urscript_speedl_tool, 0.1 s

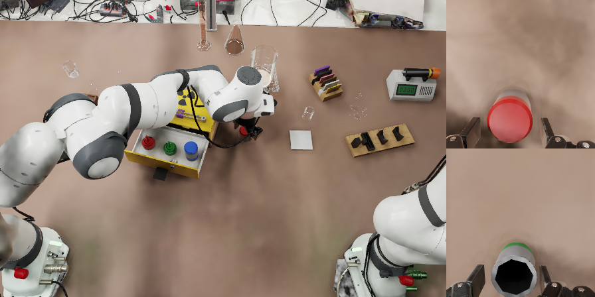R 898 1141 577, 1 100 -3, 86 1 50, 62. L 101 1140 624, 4 100 3, 72 0 -69, 67. Camera 1184, 2 90 44, 100 -2 0

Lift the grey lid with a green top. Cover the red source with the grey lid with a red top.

speedl(in_tool([0.000, 0.000, 0.000, -0.01, 0.05, 0.01]), a=5) # right
rq_move(76) # right
speedl(in_tool([0.000, 0.000, 0.000, 0.00, 0.00, 0.00]), a=5) # left
rq_move(63) # left
